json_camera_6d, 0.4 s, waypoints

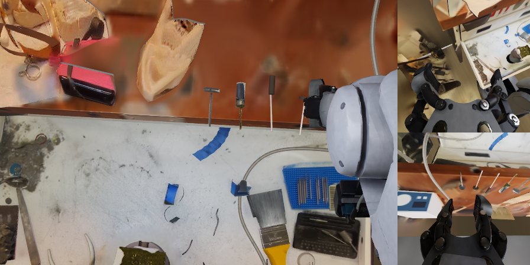R 178 -38 638, 8 -14 99, -100 2 9, 47. L -560 140 682, 43 -58 70, 88 44 -18, 121. Camera 998, -9 -21 -97
{"right": {"position": [0.178, -0.038, 0.638], "rotation": [0.035, 0.990, 0.139, -0.996, 0.022, 0.088], "gripper": 0.047}, "left": {"position": [-0.560, 0.140, 0.682], "rotation": [0.200, -0.692, -0.693, 0.882, 0.435, -0.180], "gripper": 0.121}}

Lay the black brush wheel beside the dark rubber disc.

{"right": {"position": [0.138, -0.037, 0.588], "rotation": [0.040, 0.988, 0.150, -0.996, 0.027, 0.090], "gripper": 0.118}, "left": {"position": [-0.560, 0.140, 0.682], "rotation": [0.200, -0.692, -0.693, 0.882, 0.435, -0.180], "gripper": 0.121}}
